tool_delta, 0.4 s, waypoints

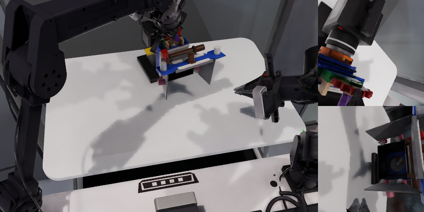R 204 565 538, -84 42 35, -23 -85 47, 0. L 33 479 680, 10 74 67, 48 -62 62, 0. Camera 698, 0 76 65, 100 0 0

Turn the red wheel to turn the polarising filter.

R500500500500500500500 L495505503503503502500
